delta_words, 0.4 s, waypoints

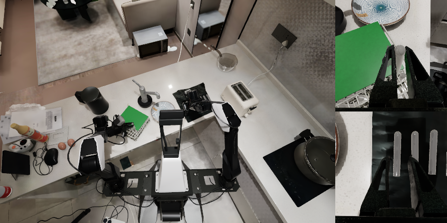R 143 970 561, -21 81 54, 93 0 37, 20. L -212 875 363, 77 43 47, 53 -2 -85, 10. Camera 1042, 0 89 46, 100 0 0

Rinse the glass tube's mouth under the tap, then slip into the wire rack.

R down 3 tipaway 0 open 3 L left 16 down 8 near 18 tipaway 1 cw 3 close 10
